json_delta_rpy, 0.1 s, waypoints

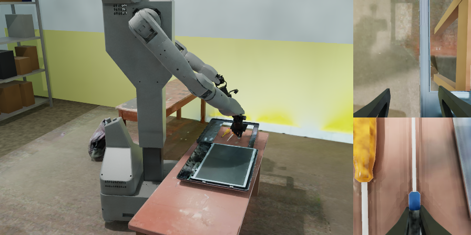R 576 127 26, 17 39 -91, 92 -39 0, 13. L 523 474 128, 42 -9 -90, -23 -97 -1, 57. Base. Camera 327 -1916 893, -8 94 -34, 100 9 0

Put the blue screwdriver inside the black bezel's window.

{"right": {"rotation": {"roll": -0.2, "pitch": -0.1, "yaw": -0.2}, "grip": 0.31}, "left": {"position": {"x": 0.4, "y": 0.3, "z": 0.1}, "rotation": {"roll": -0.4, "pitch": -0.1, "yaw": -0.3}}, "base": {"forward": 0.1, "left": -0.1, "turn_left": 0.0}}
